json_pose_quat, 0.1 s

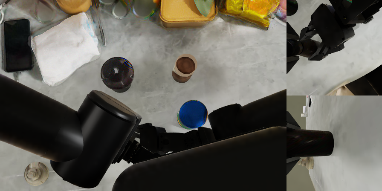R 192 96 73, 20 85 -49, -97 24 1, 44. L 194 96 164, 0 0 -100, -70 71 0, 30. Camera 161 42 899, 17 -4 -98, -24 -97 0
{"right": {"position": [0.192, 0.096, 0.073], "rotation": [0.394, -0.532, 0.681, 0.313], "gripper": 0.044}, "left": {"position": [0.194, 0.096, 0.164], "rotation": [0.001, 0.379, -0.926, -0.001], "gripper": 0.030}}

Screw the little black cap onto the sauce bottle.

{"right": {"gripper": 0.000}, "left": {"position": [0.192, 0.098, 0.162], "rotation": [0.000, 0.264, -0.965, -0.001], "gripper": 0.000}}
